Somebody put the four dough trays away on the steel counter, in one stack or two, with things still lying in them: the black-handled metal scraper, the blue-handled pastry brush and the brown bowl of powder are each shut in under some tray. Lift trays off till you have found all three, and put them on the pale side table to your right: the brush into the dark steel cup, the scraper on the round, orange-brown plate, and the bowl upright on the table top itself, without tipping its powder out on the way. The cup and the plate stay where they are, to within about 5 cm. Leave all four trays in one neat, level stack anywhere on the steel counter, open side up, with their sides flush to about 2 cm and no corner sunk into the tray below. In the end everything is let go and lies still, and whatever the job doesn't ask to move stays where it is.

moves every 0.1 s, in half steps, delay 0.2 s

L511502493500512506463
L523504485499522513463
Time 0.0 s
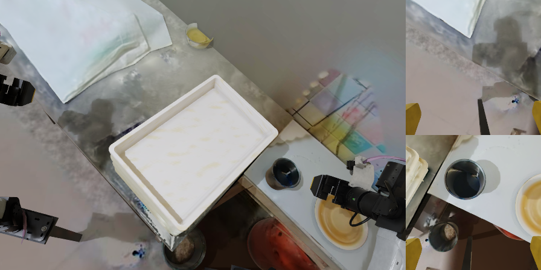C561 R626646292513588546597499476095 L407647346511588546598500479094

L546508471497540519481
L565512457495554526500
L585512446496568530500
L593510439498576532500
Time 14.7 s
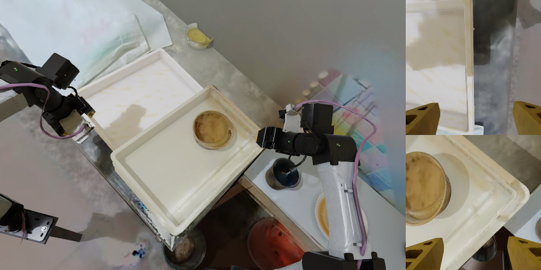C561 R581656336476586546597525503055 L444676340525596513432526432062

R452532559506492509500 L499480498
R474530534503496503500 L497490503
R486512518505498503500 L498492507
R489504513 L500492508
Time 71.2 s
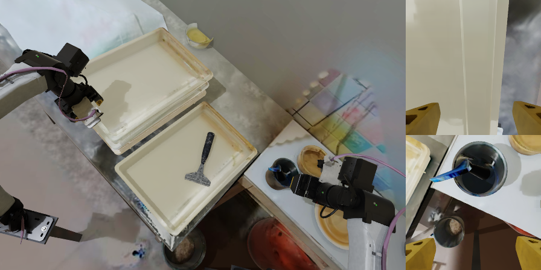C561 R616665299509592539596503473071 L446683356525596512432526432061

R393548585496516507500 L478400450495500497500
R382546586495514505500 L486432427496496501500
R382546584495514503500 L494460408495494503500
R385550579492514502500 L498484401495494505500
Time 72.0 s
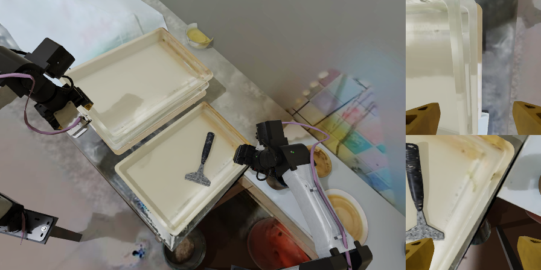C561 R574681325502595530596506474072 L446664337525596514432528433061

R394554554485506490500 L495508491
R417562554492504492500 L494508493
R438574548494504493500 L494508493
R480576520492504492500 L494506493
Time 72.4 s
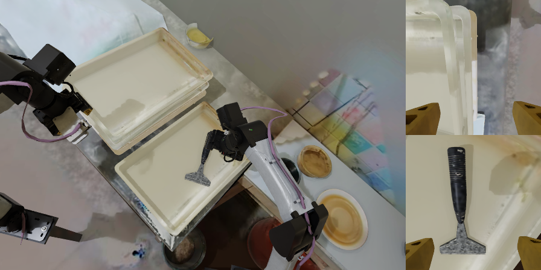C561 R552687337502596527597505476072 L446664335525596515432528432061

R503568510492504492500 L494506493
R516542500494502491500 L496506493
R515522496496502493500 L496506493
R517520495495502491500 L496506493
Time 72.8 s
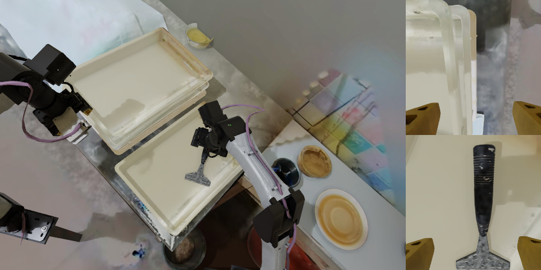C561 R547694340502597525597504477072 L446664335524596514432528432061

R517520493494502491500 L495504495
R519520495494502491500 L495504495
R519520495494502493500 L495504495
R517520495494502493500 L497504495
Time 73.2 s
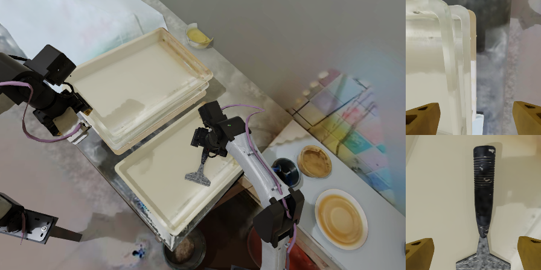C561 R548694340502597526597504476072 L446665335524596514432527432061

R517520493494502493500 L497504495
R517520493494502493500 L497504495
R517520493494502493500 L497504495
R517520493494502491500 L497504495
R517520493494502493500 L497502497
R517520493494502493500 L497502497
R515520494494502493500
R515520494494502493500
R515518494494502493500
R515518494494502493500
R515518494494502493500
R515518494494502493500
R515518494494502493500
R515518494494502493500
R512518492495502495500
R511516493495500495500
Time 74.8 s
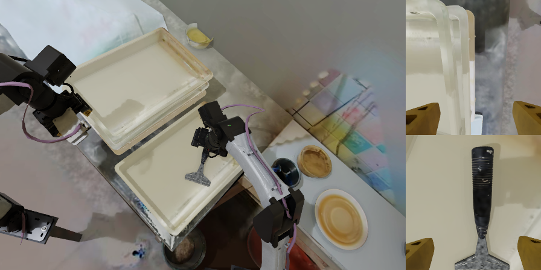C561 R548695340504597526597503476072 L446665335524596514432527432061

R507512494
R506508498
R506508498
R503508497
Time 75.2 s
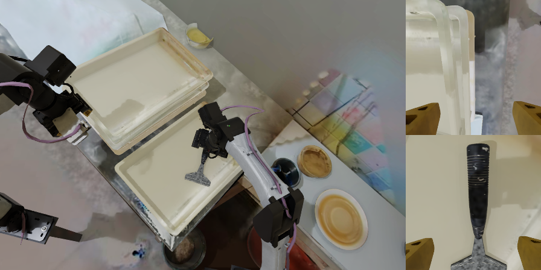C561 R549696339505597525597501476073 L446665335524596514432527432061

R503508497
R503508497
R503508497
R503508497
R503508497
R503506497
R503504497
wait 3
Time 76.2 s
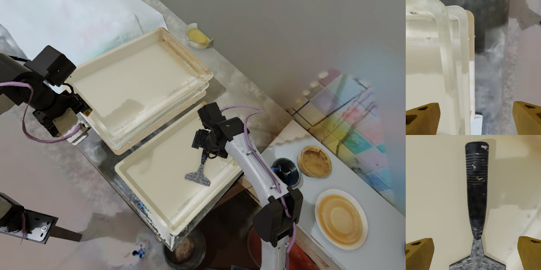C561 R549697339506597524597500476073 L446665335524596514432527432061

hold
R501510510503500503500
R502520522505500505500
R502544531508500506500
R497562536510498506500
R494574531508498506500
R491576527505496505500
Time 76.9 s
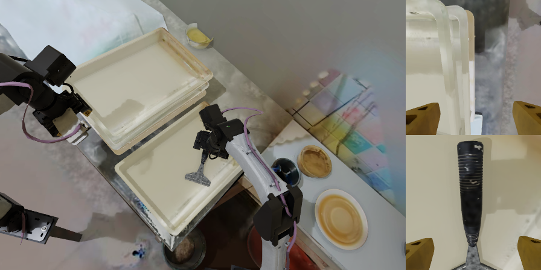C561 R552703340507597523597499475073 L446665335524596514432527432061

R490558523505498505500
R489540522506498507500
R488522518506500507500
R488512516506500507500
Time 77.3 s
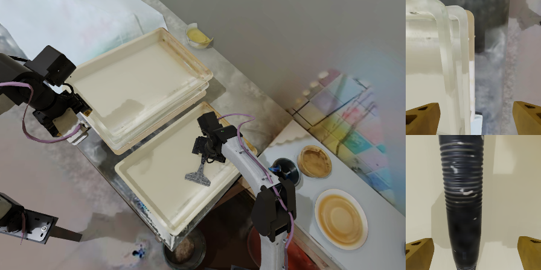C561 R553716341508598521597497476073 L446665335524596514432527432061

R487508514505500505480
R488508509503502505480
R489506507503502505489
R489504507
